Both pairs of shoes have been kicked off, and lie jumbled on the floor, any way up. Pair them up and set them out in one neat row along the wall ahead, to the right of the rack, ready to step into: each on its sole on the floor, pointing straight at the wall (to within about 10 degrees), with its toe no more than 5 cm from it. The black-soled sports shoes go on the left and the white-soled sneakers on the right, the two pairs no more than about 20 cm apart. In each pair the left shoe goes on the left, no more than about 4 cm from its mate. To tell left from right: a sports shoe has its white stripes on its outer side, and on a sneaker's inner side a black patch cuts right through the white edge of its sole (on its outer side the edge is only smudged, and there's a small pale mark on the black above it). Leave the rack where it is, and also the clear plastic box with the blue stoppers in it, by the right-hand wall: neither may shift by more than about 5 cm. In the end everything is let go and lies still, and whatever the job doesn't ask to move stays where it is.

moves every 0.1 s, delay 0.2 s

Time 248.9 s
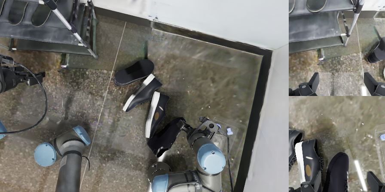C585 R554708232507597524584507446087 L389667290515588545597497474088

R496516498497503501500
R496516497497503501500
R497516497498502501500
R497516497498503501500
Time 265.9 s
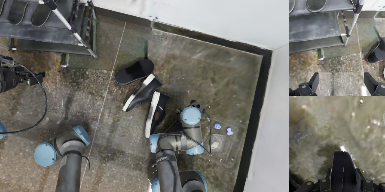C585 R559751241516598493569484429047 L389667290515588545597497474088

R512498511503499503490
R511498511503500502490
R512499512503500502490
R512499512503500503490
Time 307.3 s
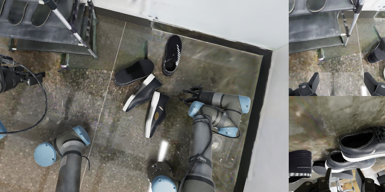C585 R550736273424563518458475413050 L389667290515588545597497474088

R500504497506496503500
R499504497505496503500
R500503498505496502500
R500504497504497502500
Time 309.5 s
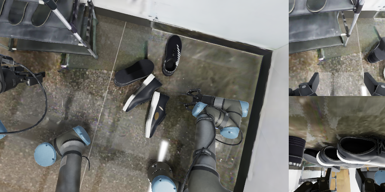C585 R550740270415550518477496403050 L389667290515588545597497474088

R491514502
R491515501
R491515502
R493512501
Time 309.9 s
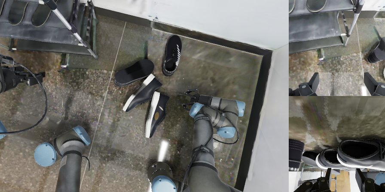C585 R547744270415550518477496403050 L389667290515588545597497474088

R492512501
R492512501
R490514502
R490514502
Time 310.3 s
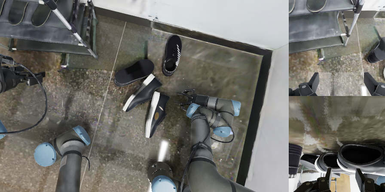C585 R545749271415550518477496403050 L389667290515588545597497474088

R491514501
R490513501
R490511502
R490510502
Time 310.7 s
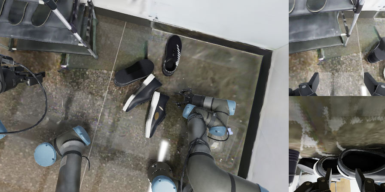C585 R542754272415550518477496403050 L389667290515588545597497474088

R491509501
R492508501
R492506501
R492505501
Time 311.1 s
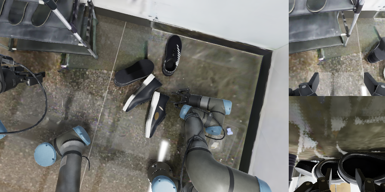C585 R538757272415550518477496403050 L389667290515588545597497474088

R492505501
R493504501
R494504501
R494503500
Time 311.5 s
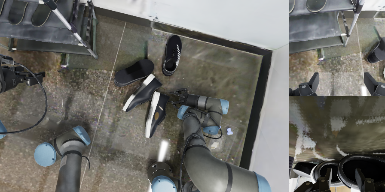C585 R536759273415550518477496403050 L389667290515588545597497474088

R495503500
R495503500
R495503500
R495503500
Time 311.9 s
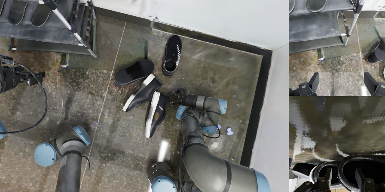C585 R534760273415550518477496403050 L389667290515588545597497474088

R496502500
R497502500
R497502500
R497502500
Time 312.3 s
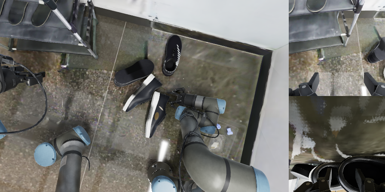C585 R533761273415550518477496403050 L389667290515588545597497474088

R496502500
R496501500
R496501500
R497501500
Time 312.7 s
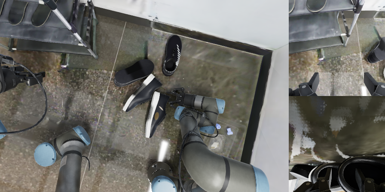C585 R532761274415550518477496403050 L389667290515588545597497474088

R497502500
R497502500
R497502500
R497502499
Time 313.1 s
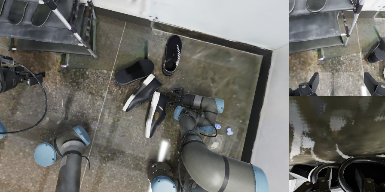C585 R531762274415550518477496403050 L389667290515588545597497474088

R498501499
R498501499
hold
hold
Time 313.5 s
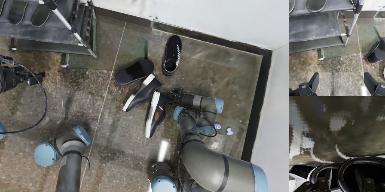C585 R531762274415550518477496403050 L389667290515588545597497474088

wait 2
R500500500500500500460
R500500500500500500460
R500500500500500500460
R500500500500500500468
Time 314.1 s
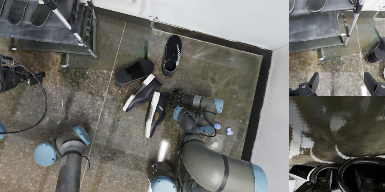C585 R530762274415550518477496403040 L389667290515588545597497474088

R500500500500500500480
R500500500500500500482
R500500500500500500483
R500500500500500500483
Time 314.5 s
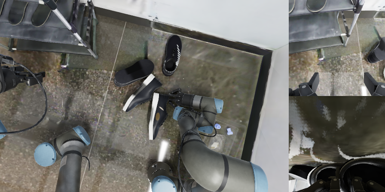C585 R530762274415550518477496403017 L389667290515588545597497474088

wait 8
R500497500
R500494500
R501489500500500499490
R501485501
R501483501500500498490
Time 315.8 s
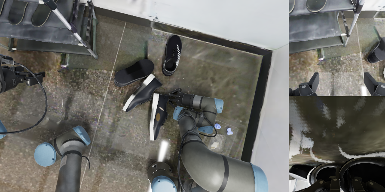C585 R530761274415550518477496403017 L389667290515588545597497474088

R500483501500500498490
R501483501500500497490
R501483502500500497490
R501482502500500497490
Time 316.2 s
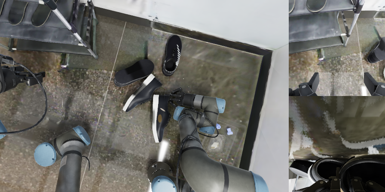C585 R530756274416552518477496403016 L389667290515588545597497474088

R501482502500500497490
R501482501500501497490
R501482501500501496490
R501486501
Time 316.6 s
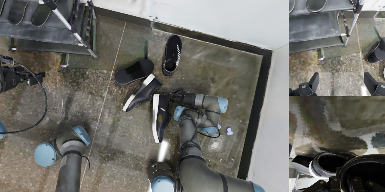C585 R531750274418555517476496403015 L389667290515588545597497474088

R502486500499501497490
R502485501499502497490
R503482501499503496490
R502482501500503496490
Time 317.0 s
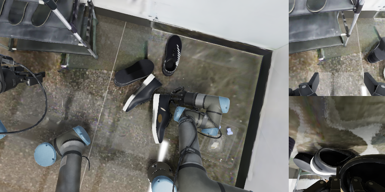C585 R531745274421559518475496403015 L389667290515588545597497474088

R503482500500503497490
R502482499499503497490
R502488500499502498490
R503488500500503497490
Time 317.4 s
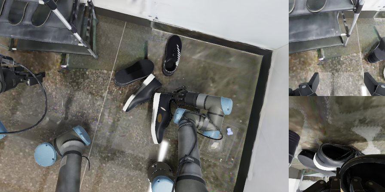C585 R532739274424562520471496404015 L389667290515588545597497474088

R504487500500505497490
R504483498499507496490
R504483498499508497490
R504484498499507497490
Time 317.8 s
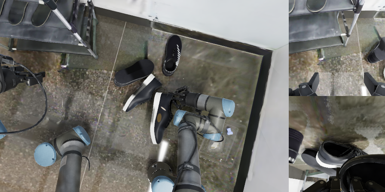C585 R533734273428565523466496406015 L389667290515588545597497474088

R506485498499508497490
R507485498499509496490
R509485498499511496490
R508486498499510497490
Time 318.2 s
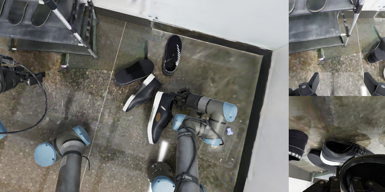C585 R535729273433569529457496410015 L389667290515588545597497474088

R511488499498511497490
R513490499498511497490
R515491500498512496490
R511493499499509497490
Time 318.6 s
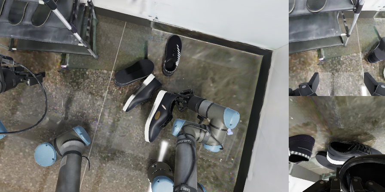C585 R539725272441572536445496417015 L389667290515588545597497474088

R512495500498509497490
R513497501498510498490
R517498501498511497490
R516498501498510498490
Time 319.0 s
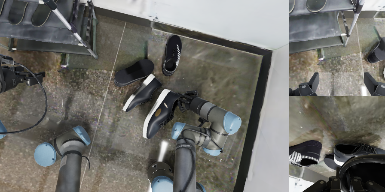C585 R543723272449576541434496425015 L389667290515588545597497474088

R516498501498510498490
R516497501498511498490
R518497501498512497490
R516498500498510497490
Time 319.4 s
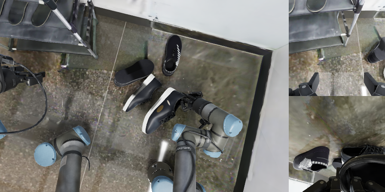C585 R549723272456578544425495434015 L389667290515588545597497474088

R516498501498510497490
R516497501498511498490
R517497501497512498490
R514497501498510498490
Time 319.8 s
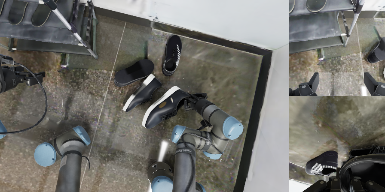C585 R555723272466581547416496445015 L389667290515588545597497474088

R514497501497510498490
R515497501497511498490
R517497501496513498490
R513497501498509499490
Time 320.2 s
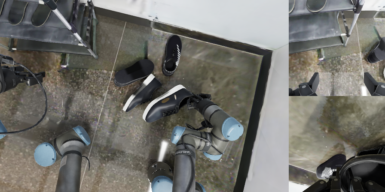C585 R561723272474584548409497458015 L389667290515588545597497474088

R513497502498510499490
R514497501497511499490
R517497501496514498490
R511496501498509499490
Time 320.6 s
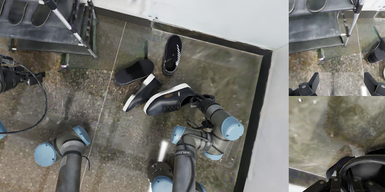C585 R566723273482586547404497471015 L389667290515588545597497474088

R511497501498509499490
R513497501497511499490
R517497501496514499490
R511497501498509500490
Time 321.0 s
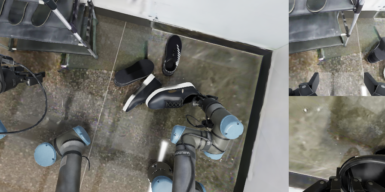C585 R570722273490589545401497484015 L389667290515588545597497474088

R511497501498509500490
R513498501496511500490
R516497502496514499490
R515497502496514500490
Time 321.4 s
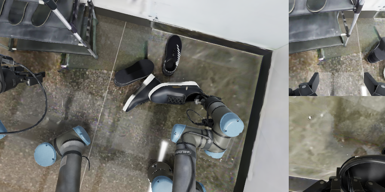C585 R575722273497591542400497498015 L389667290515588545597497474088

R516497502496515501490
R514498502496513501490
R515498502496514501490
R515498502495515501490
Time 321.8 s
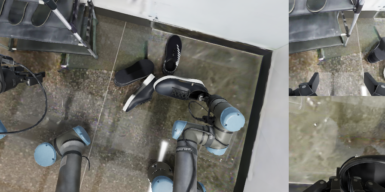C585 R581722273504593537401497517015 L389667290515588545597497474088

R513497502496514501490
R514498502496514501490
R515498502496515501490
R513497503496513501490
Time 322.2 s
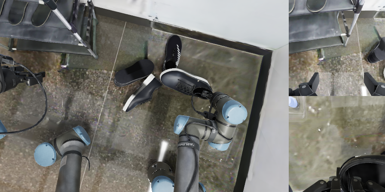C585 R585721274508595530406498534015 L389667290515588545597497474088

R513497502496514502490
R514498503496516503490
R513498503497514502490
R512498504497513502490
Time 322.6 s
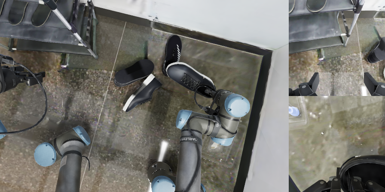C585 R590721274511597522414498550015 L389667290515588545597497474088

R513498504496515503490
R512498504497513503490
R512498503497513503490
R513498504497515503490
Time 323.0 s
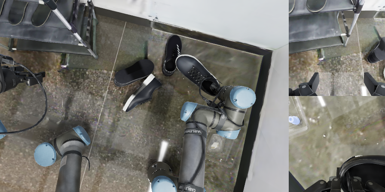C585 R594721276511598515425498566015 L389667290515588545597497474088

R511498504498514503490
R510498505498514503490
R512498505497515504490
R511498506497513503490
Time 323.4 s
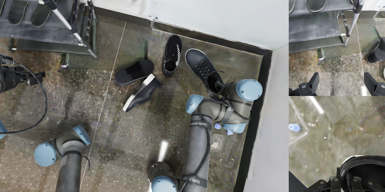C585 R598721277510599509437499578014 L389667290515588545597497474088

R511499505498513504490
R511498507498516504490
R511498506499514504490
R508501506499514504490
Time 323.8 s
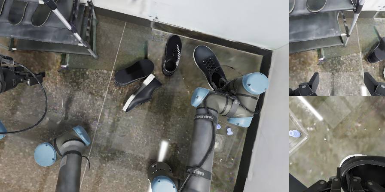C585 R602721279506600504452499587014 L389667290515588545597497474088

R507504506499516505490
R506509507498520506490
R503512505499518506490
R502511503500514505490
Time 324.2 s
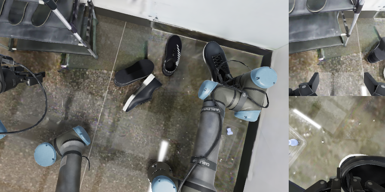C585 R605722281501600501471499596014 L389667290515588545597497474088

R501511503500512504490
R500511503500511503490
R498513503500511503490
R499511503501510503490
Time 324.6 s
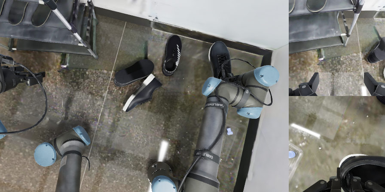C585 R605727282494600500489499599014 L389667290515588545597497474088

R499507502501506502490
R500506501500505502490
R499507501500505502490
R499509502500507502490
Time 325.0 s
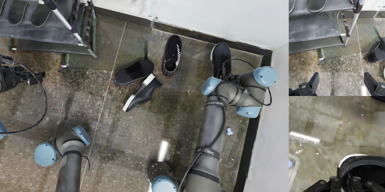C585 R604730283491600501499499600014 L389667290515588545597497474088

R500507502501507502490
R500507501500506502490
R500506501500505502490
R500505501500505501490
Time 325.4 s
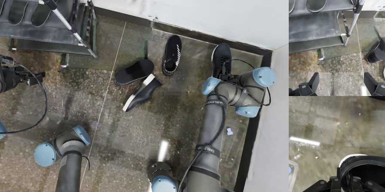C585 R603734283489599502507499600014 L389667290515588545597497474088

R500504501501505501490
R500504501501504501490
R500504501501503501490
R501504501500503501490
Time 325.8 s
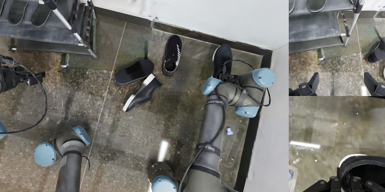C585 R603736284487599502513499599014 L389667290515588545597497474088

R501503501500503501490
R501502501500503501490
R500501501
R501501501501503501490
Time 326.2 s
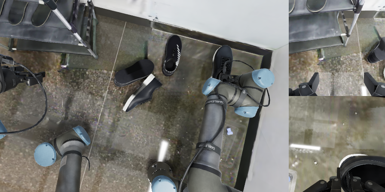C585 R603737284486599502517500599014 L389667290515588545597497474088

R500502501
R501502501500503501490
R500502501
hold
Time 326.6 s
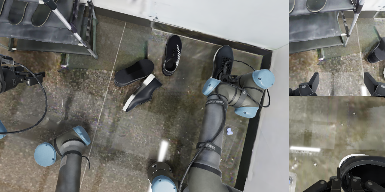C585 R603738284485599503520500598013 L389667290515588545597497474088

R500501501501501500490
R500501501501502500490
R500502501500503501490
R501501501
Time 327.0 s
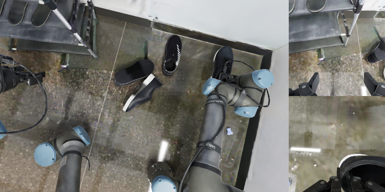C585 R602739284484599503522500598013 L389667290515588545597497474088

R501502501500502501490
hold
hold
hold
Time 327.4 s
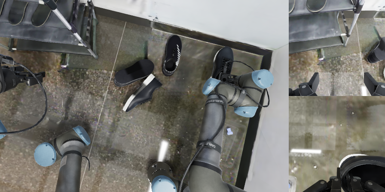C585 R602740284483599503524501597013 L389667290515588545597497474088

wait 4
R500504504500499501490
R501508506499498502490
R501509507499498503490
R502508506499498502490
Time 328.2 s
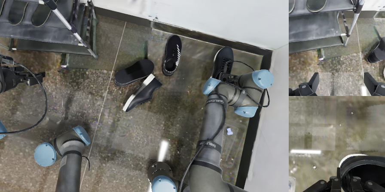C585 R602741285482598503524501597013 L389667290515588545597497474088

R501508506499498502490
R501508506499498502490
R501507505499499502490
R501506505499499502490
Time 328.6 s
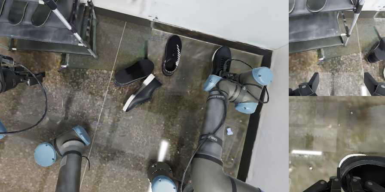C585 R603744287480598502521503598013 L389667290515588545597497474088

R501506504
R501506504499498502490
R501505503
R501504504
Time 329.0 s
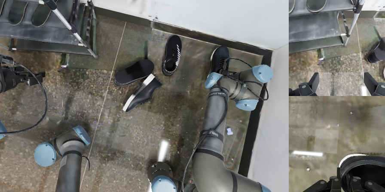C585 R603746289477597500520504598013 L389667290515588545597497474088

R500504503
R500504503
R500504502
R500504501499499501490
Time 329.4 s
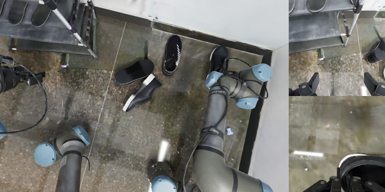C585 R604748290476597499519505598013 L389667290515588545597497474088

R499504501
R499502502
R500502502
R500502502
